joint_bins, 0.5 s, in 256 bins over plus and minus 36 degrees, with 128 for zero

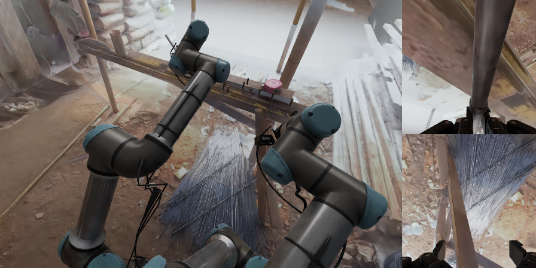R joints 46 -127 109 -95 -70 -42, 378 -304 731, 50 0 -87, -2 100 -1, 87. L joints 58 -52 32 -102 -54 -43, 855 53 804, 67 27 -69, -37 93 0, 15. Camera -88 -45 1284, 67 0 -74, 2 -100 2

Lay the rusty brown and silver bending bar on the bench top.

128 128 128 128 128 128 254 128 126 137 121 128 128 0
